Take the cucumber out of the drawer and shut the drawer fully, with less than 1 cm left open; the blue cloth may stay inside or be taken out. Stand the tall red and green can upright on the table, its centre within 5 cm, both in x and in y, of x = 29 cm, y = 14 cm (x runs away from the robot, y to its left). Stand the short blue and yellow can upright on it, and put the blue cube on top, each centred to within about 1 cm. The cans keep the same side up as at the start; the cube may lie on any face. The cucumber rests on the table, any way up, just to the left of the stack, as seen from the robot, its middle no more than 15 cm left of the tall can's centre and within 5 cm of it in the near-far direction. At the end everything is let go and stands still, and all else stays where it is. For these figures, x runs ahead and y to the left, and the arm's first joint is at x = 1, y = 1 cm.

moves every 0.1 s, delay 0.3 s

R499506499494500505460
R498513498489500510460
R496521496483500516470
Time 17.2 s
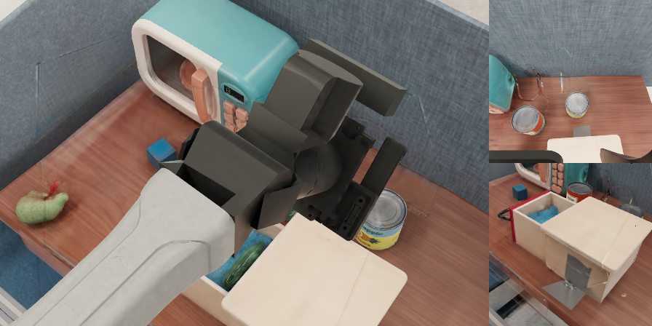C557 R523660345546570555578498437074

R492534491478500521492
R487541485474500523510
R485541482474501524500
R480537483475497519500
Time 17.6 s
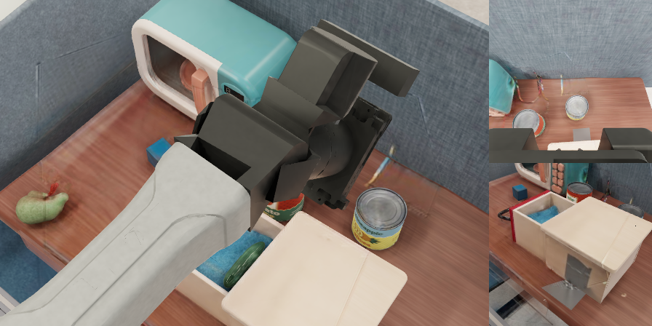C557 R525659347542575550578498438034

R476535485477493515500
R469532486478488509500
R465528490479483504500
R466527492480480500500
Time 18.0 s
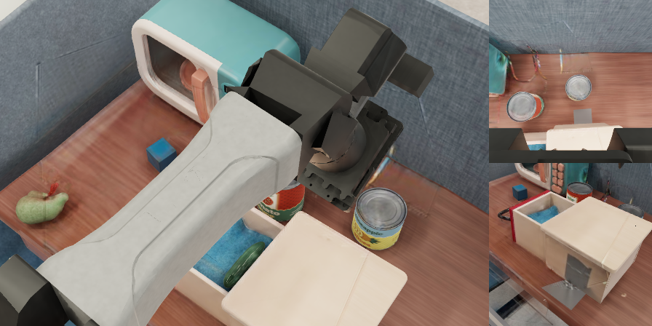C557 R523667346530589535579498439029

R468531489478479498500
R471533485477480497500
R473530484478480496500
R483525484482486497500
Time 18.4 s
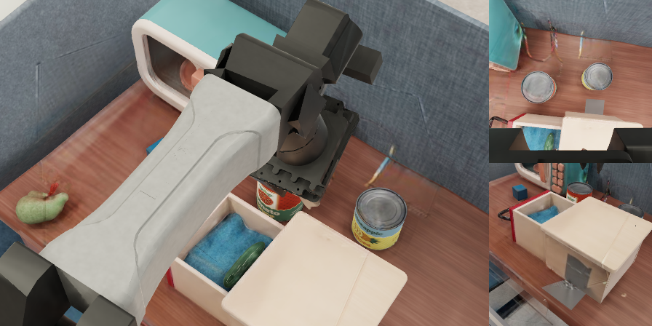C557 R512671348524592530590491456029

R486523483483488497500
R488521484484489497500
R487522484484489497500
R487520486485490497500
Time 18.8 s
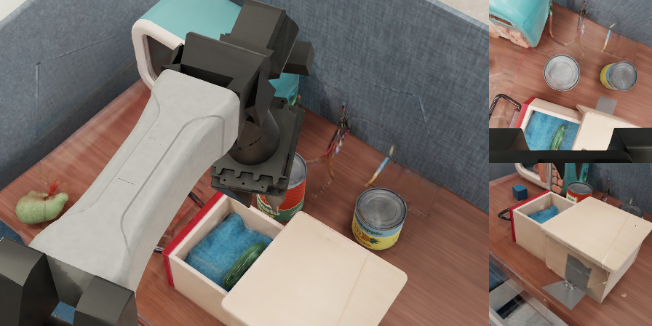C557 R505675349523594525595484475029

R489520485485492498500
R492519485486493498500
R492520484486494498500
R492521484485493498500
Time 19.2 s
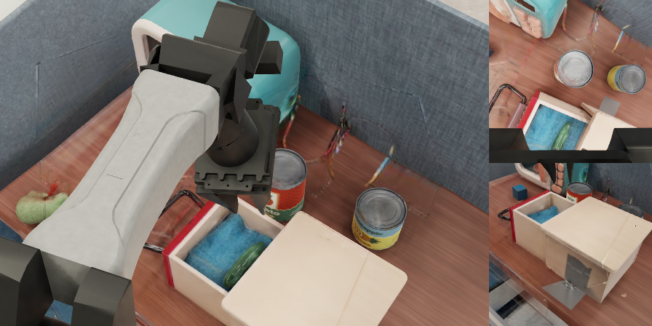C557 R501677349524594522597479485029

R492521485485493498500
R494519485487495499500
R497519484487497499500
R499518484488499500500
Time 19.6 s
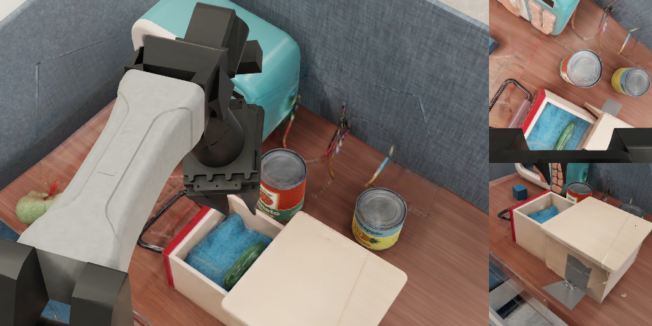C557 R499678349525594521597476492029

R500517485488499500500
R499517485489499500500
R499516485489499500500
R499514486490499500500
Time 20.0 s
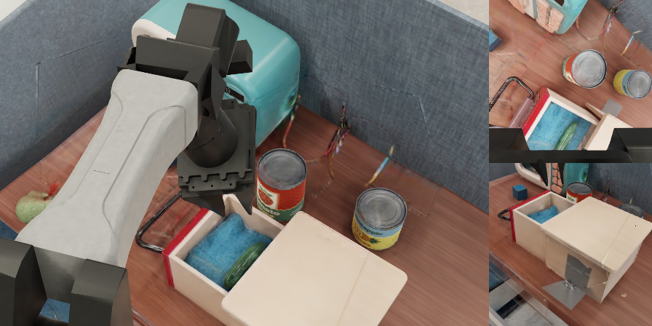C557 R498678349526595520597475494029

R499508490493499500500
R499503494497499500500
R500500497
hold
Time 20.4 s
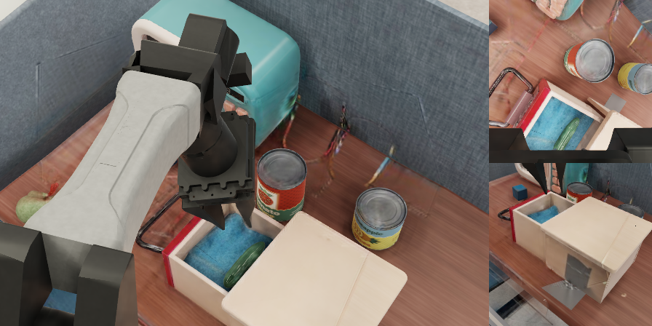C557 R498682346525596512597475497029

hold
hold
hold
hold
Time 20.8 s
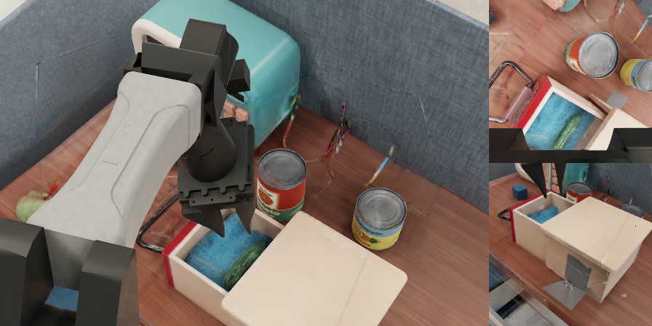C557 R498683345525596510597475498029

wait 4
R499500501501508498500
R499501502500516496500
R499502501500523494500
R499504502499526493500
R500504503499528493500
R501503505500529492500
R501502505500530492500
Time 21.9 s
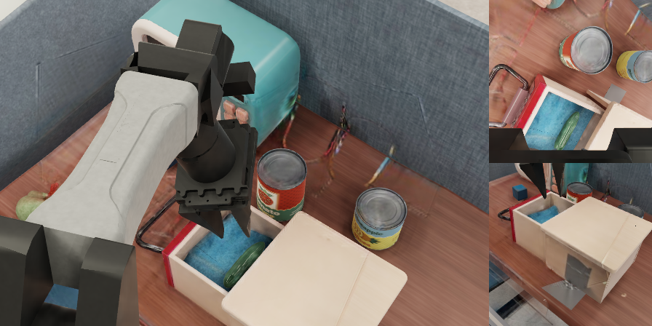C557 R497683344531595506594470485029

R501502504500530492500
R501503504500528492500
R501504503500525492500
R503511501501518494500
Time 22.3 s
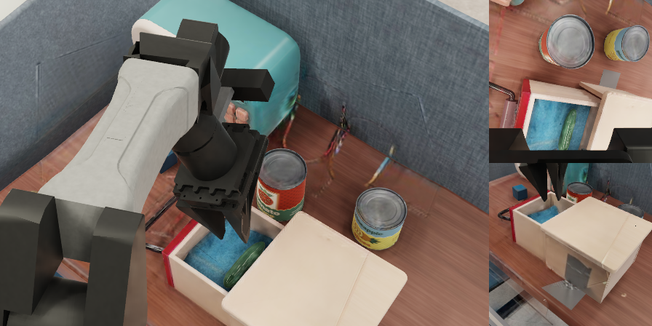C557 R498685344537593496585464462029

R506518500501512496500
R505517501501507498500
R506521501501505498500
R509520505502504498500
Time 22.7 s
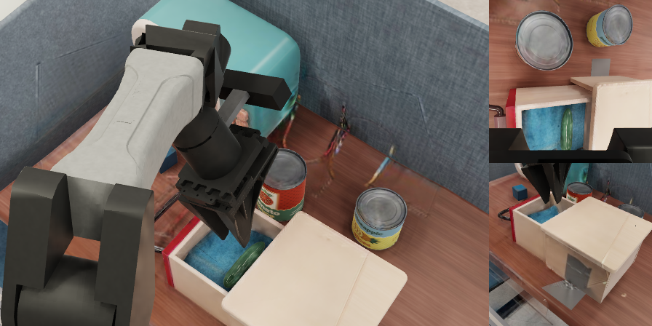C557 R498686343541590488575459448029

R510520505503504498500
R510518506503503498500
R508515507503503498500
R508513507503502498500
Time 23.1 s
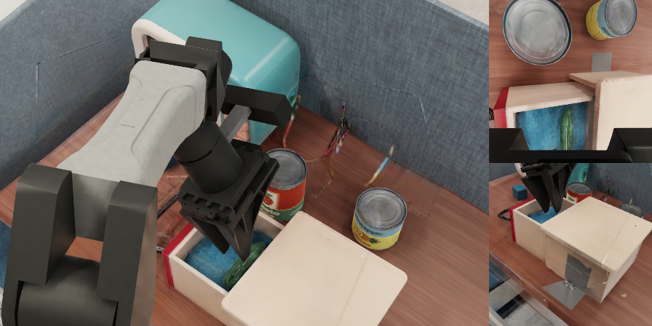C557 R498691341541590486574458448029

R507513506503502498500
R507514504502502499500
R507514503
R507511505502501499500
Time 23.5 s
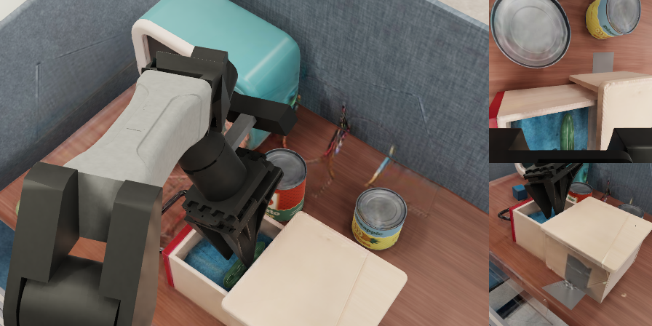C557 R499694340541590486573458446029

R506509506
R506506507503501499500
R505505507
R505505506
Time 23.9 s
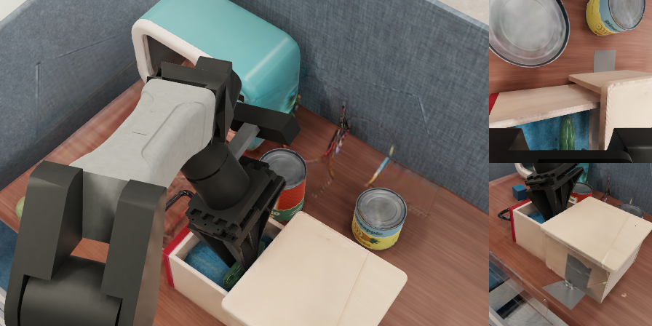C557 R500696339541590485573458446029

R504505506
R504504505
R503504503
R501503501
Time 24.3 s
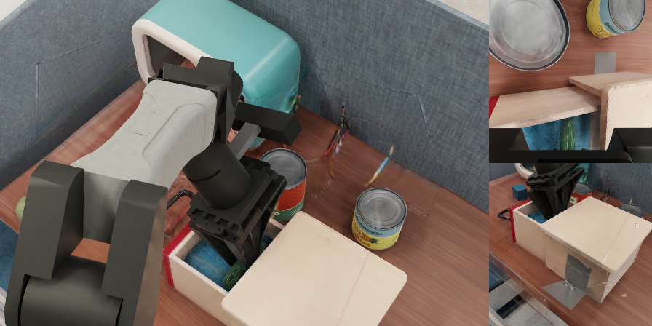C557 R500696340541590487573459445029

R500503500
R500502499
R500502499
hold
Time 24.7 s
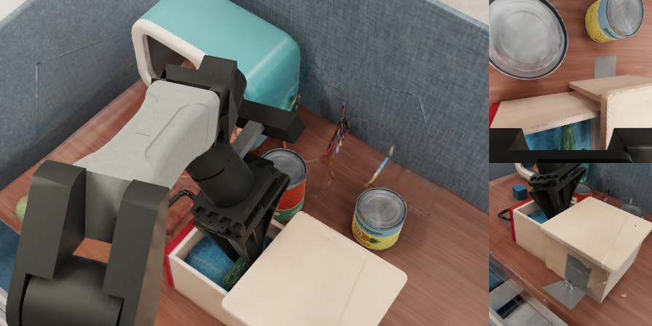C557 R501697341542590488572459444029

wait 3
R499501499499500500478
R499501499499500500478
R499500499499500500489
R499499499500500500493
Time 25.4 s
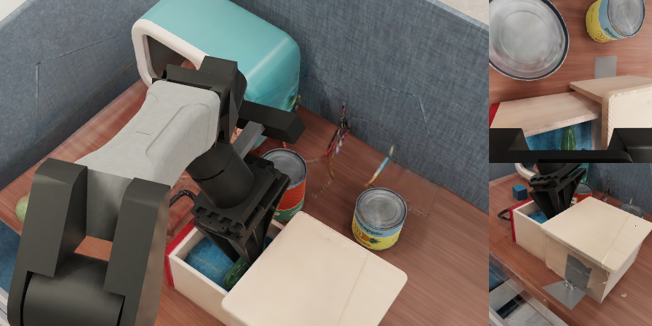C557 R501697341542590488572459444019

R499499499500500500493
R499499499500500500493
R497487500
R495475502
R496461502
R497450503
R494448505
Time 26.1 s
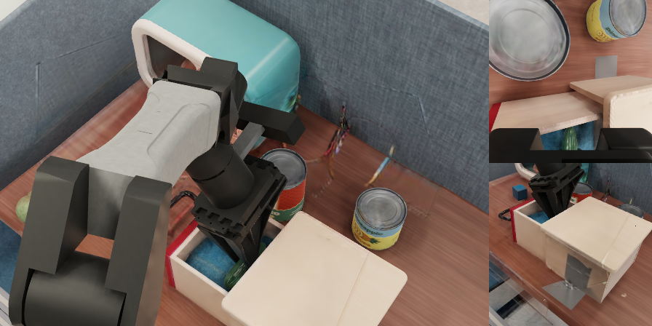C557 R501697341541590486572458445015

R491449502
R482462506502493502490
R476476510502486504490
R469490514503480506490
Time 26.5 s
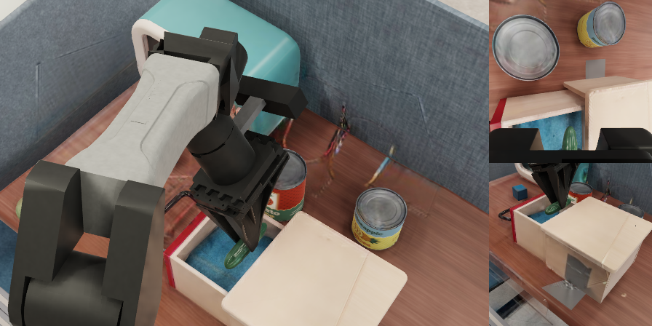C557 R501685344542590488572459445015

R465496520505477508490
R463499522507476510490
R463502523509475511490
R462502522510475512490
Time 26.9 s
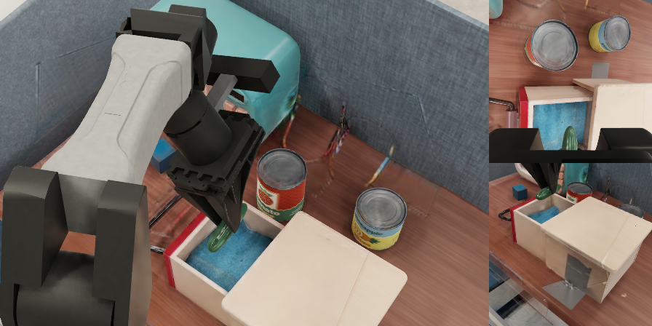C557 R493682347541591492581460458015

R462500522512474512490
R462497524513474512490
R462496524513474513490
R464497526512474513490
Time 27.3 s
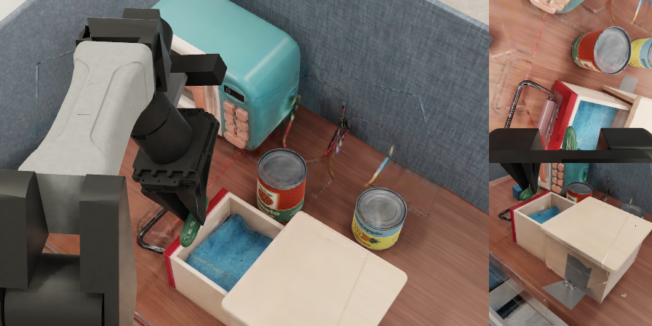C557 R483686351533594502592468479015

R466499527512474513490
R469499528508473513490
R472499529505473512490
R475501531503472512490
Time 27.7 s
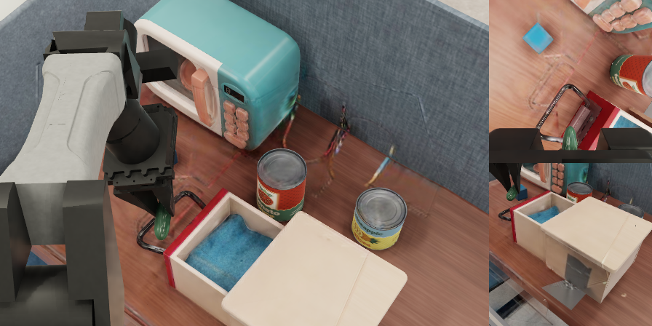C557 R474689355522597513597478500015

R476503535501472511490
R477504538501471511490
R478503539501471511490
R479504535500471511490
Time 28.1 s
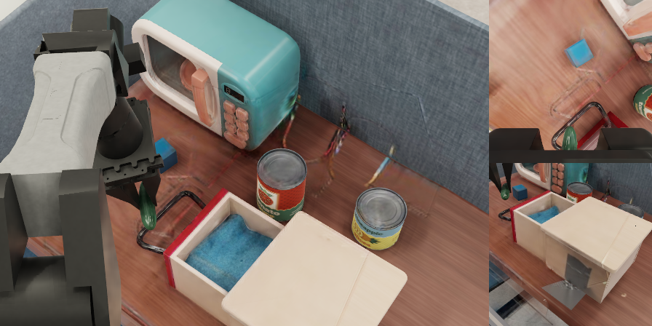C557 R469693360510599514596487524015

R481506531499471511490
R484512522499477509490
R486516514500483508490
R489511509501489506490
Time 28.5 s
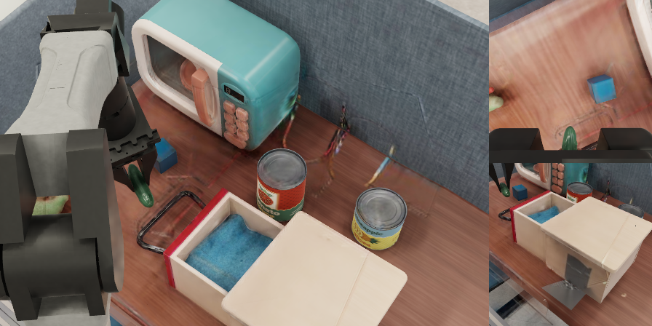C557 R465697371499599512588495548015

R491511509503493505490
R492513507503495504490
R493516505502497504490
R493515505502497504490
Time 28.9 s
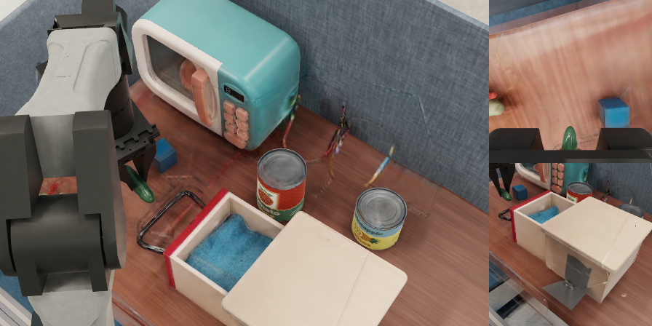C557 R464702372495599509581499558015

R493511507503498504490
R494508508504498504490
R494507508504498504490
R494508507503498504490
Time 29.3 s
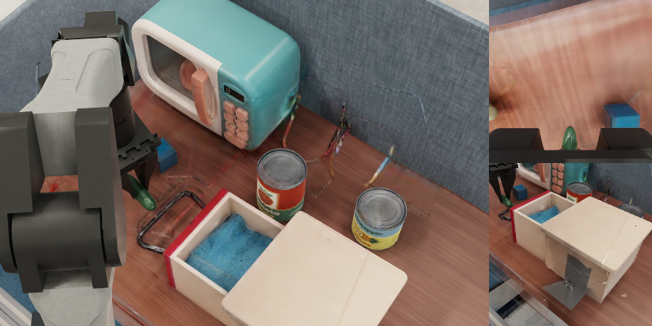C557 R464707371494600507580500560015

R494508506503498504490
R494506506503499504490
R493503506503499504490
R493501507503499504490
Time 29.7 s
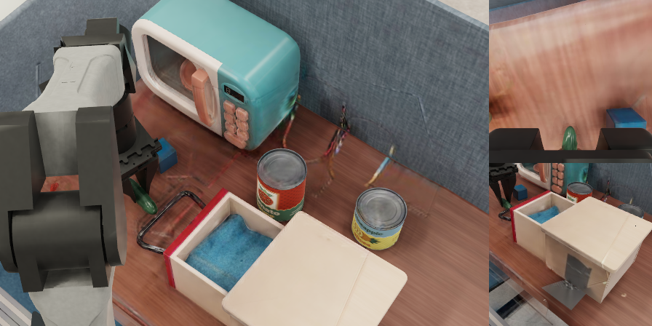C557 R464710372494599508580500560015

R493500507502499504490
R494500506502499504490
R494500505502499504490
R494499505502499503490
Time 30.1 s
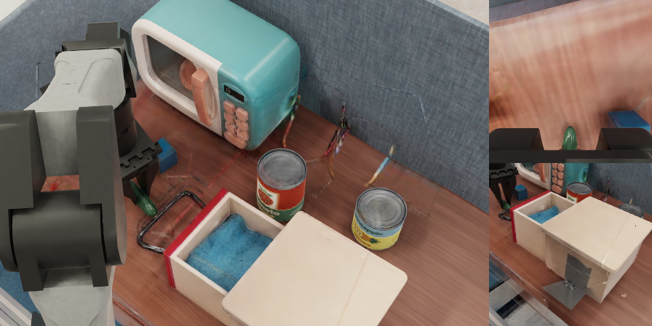C557 R464711372494599509580500560015

R494499505502499503490
R497499504
R499499502
hold
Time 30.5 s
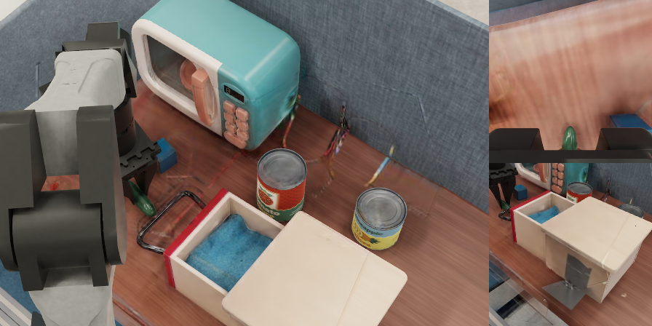C557 R463711372491599510579501561015

hold
R501498501
R501499501
R501499501
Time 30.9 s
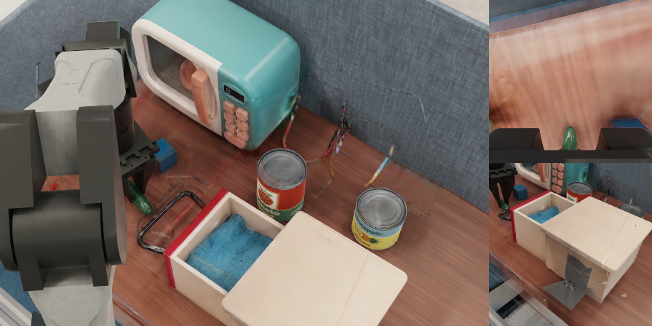C557 R462711373490599510579502561015

R502499501
R502499501
R501499501
R501499500
hold
R501499500500500500524
R500499500500500500524
R500499500500500500521
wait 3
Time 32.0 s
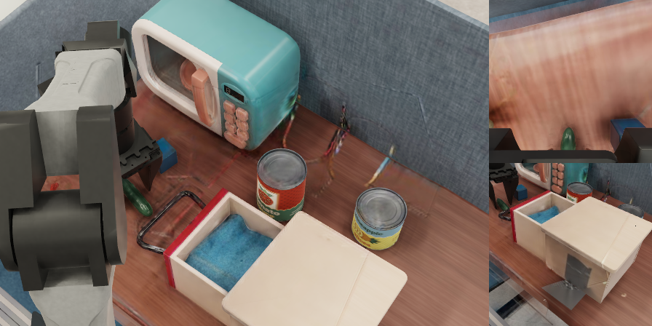C557 R462711373490599510579502561040

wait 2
R506492493
R510485486
R516485478
R520483471
R524485466
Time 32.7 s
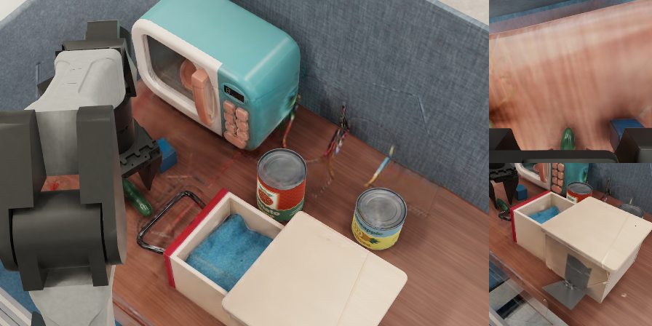C557 R463711373490599510579502562038

R525488466
R529491466
R532493467
R534494465
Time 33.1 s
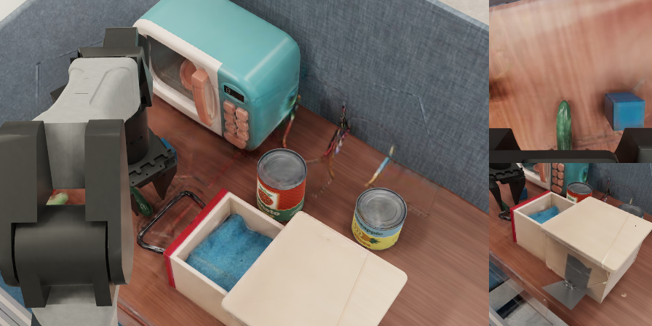C557 R470708366491599510580502561038

R533494466
R526495472
R520495476
R516495479
